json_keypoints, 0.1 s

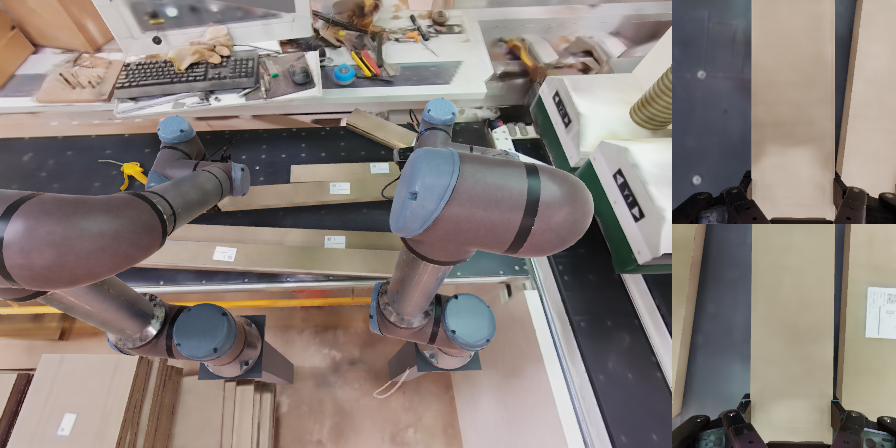R 446 -260 68, 0 -1 -100, 100 4 0, 70. L 425 357 66, -1 0 -100, -100 -3 1, 70. Camera -154 -8 975, 47 0 -88, -3 -100 -2
{"right": {"points": [447.0, -259.1, 188.1, 401.4, -261.4, 68.3, 491.5, -258.1, 67.8]}, "left": {"points": [425.7, 356.6, 185.5, 379.8, 355.5, 65.8, 470.1, 358.3, 65.2]}}

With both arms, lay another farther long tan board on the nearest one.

{"right": {"points": [446.7, -259.3, 190.4, 408.8, -261.1, 70.5, 484.1, -258.5, 70.3]}, "left": {"points": [427.4, 356.6, 189.8, 390.0, 355.5, 69.8, 465.2, 357.9, 69.9]}}
